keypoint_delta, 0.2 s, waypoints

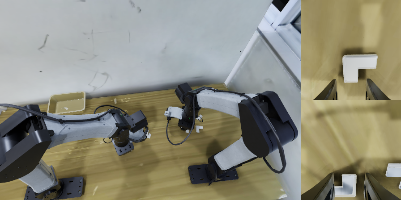R 205 713 322, 1 100 -2, 27 2 96, 35. L -76 706 209, -1 100 -1, 47 0 -88, 33. Camera 729, 5 84 54, 100 -6 0

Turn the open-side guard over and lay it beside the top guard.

R500500500499500496501500504 L502507502497500504502500496
